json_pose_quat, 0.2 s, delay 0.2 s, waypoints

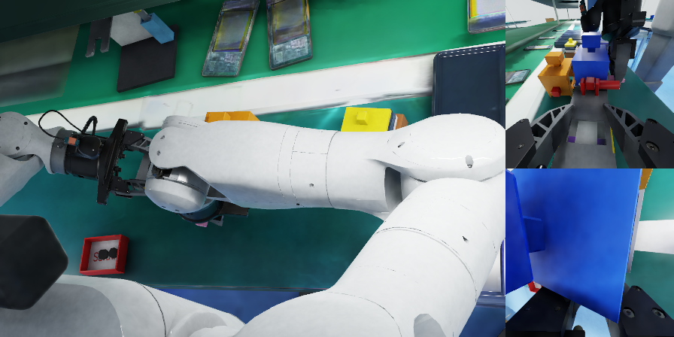R 240 188 43, 2 44 -90, -10 -90 -43, 19. L 314 274 54, -2 -86 -51, -100 4 -3, 46. Camera 19 -339 817, 32 48 -82, 17 -88 -45
{"right": {"position": [0.240, 0.188, 0.043], "rotation": [0.223, -0.973, 0.050, 0.003], "gripper": 0.019}, "left": {"position": [0.314, 0.274, 0.054], "rotation": [0.346, 0.599, -0.631, 0.351], "gripper": 0.046}}

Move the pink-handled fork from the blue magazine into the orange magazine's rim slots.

{"right": {"position": [0.231, 0.189, 0.043], "rotation": [0.225, -0.973, 0.050, 0.001], "gripper": 0.000}, "left": {"position": [0.308, 0.276, 0.045], "rotation": [0.347, 0.607, -0.631, 0.336]}}
